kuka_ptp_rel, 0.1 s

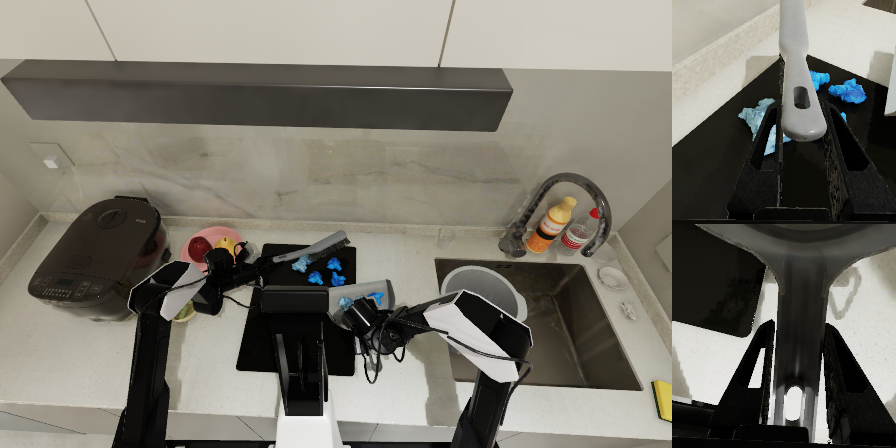R joints 50 94 -45 13 -25 33, 241 -147 116, 32 6 -94, 18 -98 0, 26. L joints -13 123 -54 -68 -42 16, 474 109 141, 54 -82 -18, -84 -55 0, 21. Camera -80 -65 989, 63 1 -77, 1 -100 0

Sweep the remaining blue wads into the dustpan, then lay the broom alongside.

R: PTP_REL {A1 1.81, A2 2.05, A3 -3.40, A4 2.75, A5 -0.69, A6 1.94}
R: GRIP(0.0)
L: PTP_REL {A1 1.14, A2 -0.04, A3 0.51, A4 -1.05, A5 0.03, A6 -0.71}
L: GRIP(0.0)
